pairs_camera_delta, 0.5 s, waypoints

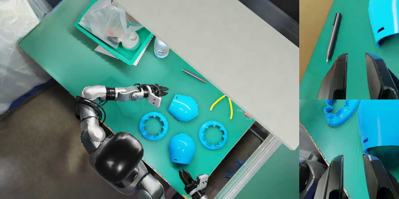R 148 332 1045, -49 -68 55, 71 5 70, 18. L 79 -39 1102, 89 -6 45, -22 82 54, 17. Camera 1171, 0 -14 -99

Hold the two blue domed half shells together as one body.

R: position x=+2 y=-1 z=-1 rotation rx=-0.3 ry=+0.4 rz=+0.7 grip=-1 | L: position x=+0 y=+0 z=-1 rotation rx=+0.0 ry=-0.2 rz=+0.1 grip=+1
